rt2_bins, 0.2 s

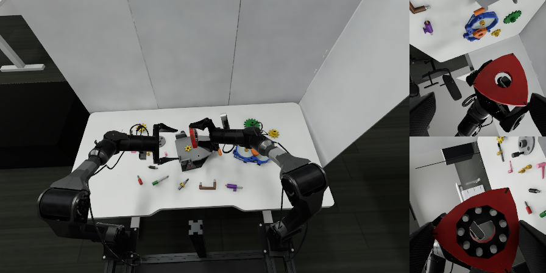R 335 -4 256, 30 91 -29, -29 -20 -94, 86. L 288 78 261, 18 -89 -42, 93 2 36, 99. Camera -154 -43 970, 56 1 -83, -2 -100 -2

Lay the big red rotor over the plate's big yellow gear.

0 128 128 128 128 127 129 141 136 124 124 121 140 133 0
